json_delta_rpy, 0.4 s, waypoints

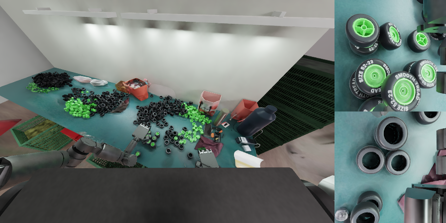R 251 -266 109, 0 0 -100, -86 50 0, 60, tips -59 -57 142, -74 -125 141, -51 -145 140, -6 -90 64. L 477 192 98, 1 0 -100, 100 7 1, 59, tips -58 77 132, -67 142 127, -47 171 130, -11 105 32. Base. Camera 59 -1 897, 66 -1 -75, 0 -100 0

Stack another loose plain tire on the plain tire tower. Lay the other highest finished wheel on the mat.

{"right": {"position": {"x": 0.2, "y": -0.1, "z": 0.1}, "rotation": {"roll": 0.0, "pitch": -0.1, "yaw": -0.1}, "grip": 0.50, "thumb": {"thumb_x": 0.0, "thumb_y": -0.2, "thumb_z": -0.1}, "index": {"index_x": 0.2, "index_y": 0.4, "index_z": -0.2}, "middle": {"middle_x": 0.3, "middle_y": 0.5, "middle_z": -0.2}, "ring": {"ring_x": 0.0, "ring_y": 0.0, "ring_z": -0.1}}, "left": {"position": {"x": 6.8, "y": -0.8, "z": -1.3}, "rotation": {"roll": -0.4, "pitch": 0.4, "yaw": 1.0}, "grip": 0.48, "thumb": {"thumb_x": 0.3, "thumb_y": 0.4, "thumb_z": -0.4}, "index": {"index_x": 0.3, "index_y": -0.6, "index_z": -0.2}, "middle": {"middle_x": 0.3, "middle_y": -0.7, "middle_z": 0.0}, "ring": {"ring_x": 0.0, "ring_y": 0.0, "ring_z": 0.1}}}
